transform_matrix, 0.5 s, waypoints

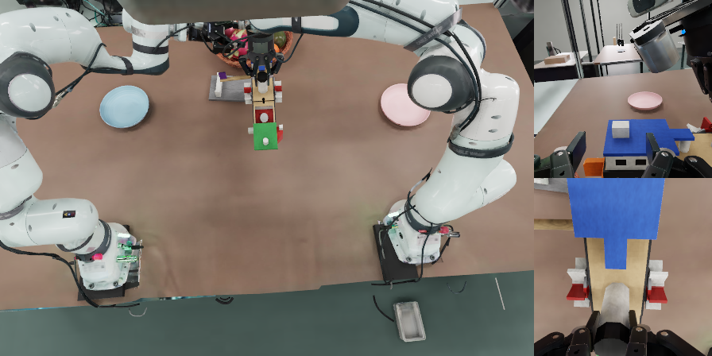R 420 -45 293, -32 0 -95, 1 -100 -1, 31. L 583 7 319, 0 -96 -28, -100 2 -6, 63. Camera -203 -15 1121, 34 -2 -94, -8 -100 -1
right matrix: 0.948 0.013 -0.317 0.420 0.015 -1.000 0.003 -0.045 -0.317 -0.007 -0.948 0.293; gripper: 0.031
left matrix: -0.064 -0.998 -0.003 0.583 -0.274 0.020 -0.961 0.007 0.959 -0.061 -0.275 0.319; gripper: 0.063

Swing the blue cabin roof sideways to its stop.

right matrix: 0.948 0.013 -0.317 0.421 0.015 -1.000 0.003 -0.045 -0.317 -0.007 -0.948 0.294; gripper: 0.000
left matrix: -0.059 -0.998 -0.011 0.579 -0.284 0.027 -0.958 -0.043 0.957 -0.053 -0.285 0.301; gripper: 0.062
